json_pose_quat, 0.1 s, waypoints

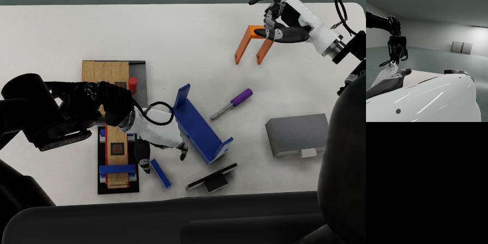R 474 -75 311, -9 98 15, 99 7 12, 57, tips -36 106 225, -28 178 203, -40 120 159, -60 125 150, -80 130 142. L 245 92 86, -57 -20 -79, 33 -95 1, 72, tips 35 97 227, 27 186 204, 41 123 159, 61 128 151, 82 134 144. Camera 5 181 879, 39 -16 -91, -6 -99 14
{"right": {"position": [0.474, -0.075, 0.311], "rotation": [0.527, -0.411, -0.506, -0.545], "gripper": 0.057, "thumb": [-0.036, 0.106, 0.225], "index": [-0.028, 0.178, 0.203], "middle": [-0.040, 0.120, 0.159], "ring": [-0.060, 0.125, 0.150], "little": [-0.080, 0.130, 0.142]}, "left": {"position": [0.245, 0.092, 0.086], "rotation": [0.056, 0.934, 0.156, -0.315], "gripper": 0.072, "thumb": [0.035, 0.097, 0.227], "index": [0.027, 0.186, 0.204], "middle": [0.041, 0.123, 0.159], "ring": [0.061, 0.128, 0.151], "little": [0.082, 0.134, 0.144]}}

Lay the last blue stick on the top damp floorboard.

{"right": {"position": [0.474, -0.075, 0.312], "rotation": [0.527, -0.412, -0.506, -0.544], "gripper": 0.061, "thumb": [-0.036, 0.108, 0.225], "index": [-0.028, 0.177, 0.203]}, "left": {"position": [0.243, 0.092, 0.071], "rotation": [0.054, 0.934, 0.155, -0.318], "gripper": 0.066, "thumb": [0.035, 0.100, 0.227], "index": [0.027, 0.184, 0.205]}}
